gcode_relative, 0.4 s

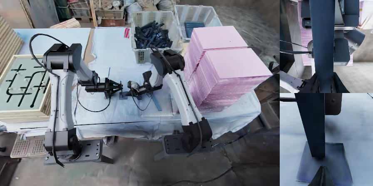R 356 24 13, -2 90 -44, 100 3 0, 0. L 351 61 118, -1 -100 -4, 100 -1 -1, 17. Camera -74 0 768, 50 -7 -86, -7 -100 4

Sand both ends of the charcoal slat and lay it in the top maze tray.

T2 G91 G1 X9.6 Y11.1 Z42.0 A0.3 B1.0 C-0.1 S0.0
